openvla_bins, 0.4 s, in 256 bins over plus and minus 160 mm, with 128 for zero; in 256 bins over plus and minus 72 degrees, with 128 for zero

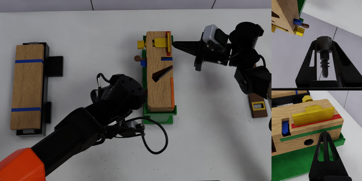R 111 -127 849, -94 -22 24, 29 -91 29, 0. L -37 -25 780, 11 -48 87, -92 28 27, 22. Camera 913, 0 -30 -95

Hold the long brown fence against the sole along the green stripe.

128 128 128 128 128 128 0 149 108 116 130 150 109 0
